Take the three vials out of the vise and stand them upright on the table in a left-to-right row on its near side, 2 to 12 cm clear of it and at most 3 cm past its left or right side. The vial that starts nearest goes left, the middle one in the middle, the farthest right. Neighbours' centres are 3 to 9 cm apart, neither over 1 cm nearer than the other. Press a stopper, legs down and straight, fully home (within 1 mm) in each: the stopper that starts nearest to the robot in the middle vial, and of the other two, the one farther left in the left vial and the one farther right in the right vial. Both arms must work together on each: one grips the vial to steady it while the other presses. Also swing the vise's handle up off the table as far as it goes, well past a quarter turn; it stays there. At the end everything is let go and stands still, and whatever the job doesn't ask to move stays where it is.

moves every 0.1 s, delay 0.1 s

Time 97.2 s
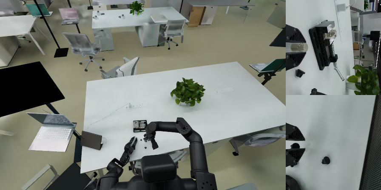C549 R518813374495599513409500459018e583697341 L491818383539521590592501460021e433758265

hold
R496496502500505507490
R492491503499509514490
R492491504498511516490
R489492503498511516490
R488493502497510516490
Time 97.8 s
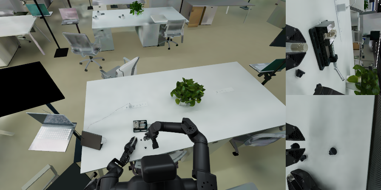C549 R514809376478597513406482471018e591698340 L491818383539521590592501460021e433758265

R488494502496510516490
R489494504496510516490e521517491
R489495504495510516490e519518491
R488495504494510517490
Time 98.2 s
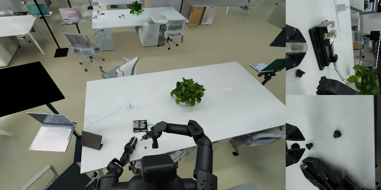C549 R509806377458590512410459486018e599702337 L491818383539521590592501460021e433758265

R488495505494510516490
R495498503484526512490
R499501501473541508490
R500502497469544507490
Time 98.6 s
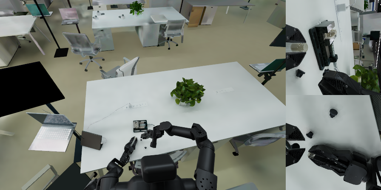C549 R506804379445583512423444532017e606710333 L491818383539521590592501460021e433758265

R499501496469544508490
R499501496469545508490
R498501496469545507490
R491496498479528511490e502524488
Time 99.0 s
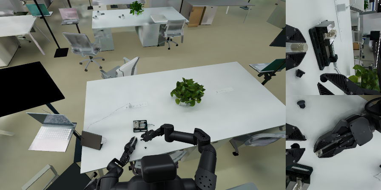C549 R507806379445583511472469591017e610717329 L491818383539521590592501460021e433758265

R485492501490512516490e504523486
R488496503492508517490
R490498506491508515490
R488497506491508515490
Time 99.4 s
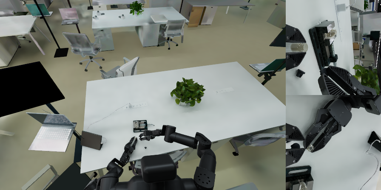C549 R501803379431572509489478597017e611724325 L491818383539521590592501460021e433758265

R487497505491507516490
R487499504490506516490
R487500504489506516490
R486502503492505512490
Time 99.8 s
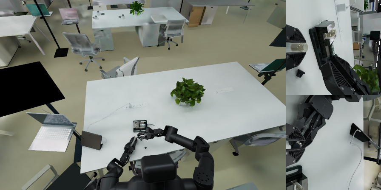C549 R495801381416553506503493600017e607732321 L491818383539521590592501460021e433758265

R487505502494503508490
R487504501495502507490
R493503501497501504490
R496505500
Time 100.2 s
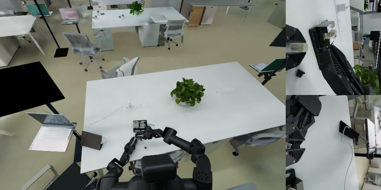C549 R491802382412546506506500600017e603736320 L491818383539521590592501460021e433758265

R496505501
R496506500
R496506500
R496506500
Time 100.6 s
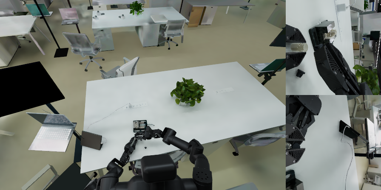C549 R489804382411546506507501600017e600738320 L491818383539521590592501460021e433758265

R496506499
R498504499
R499502498
R500501498
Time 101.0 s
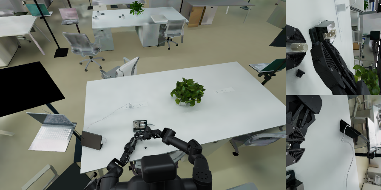C549 R488805382411546506507501600017e599738320 L491818383539521590592501460021e433758265

R500501498
R500502499
R500502499
hold
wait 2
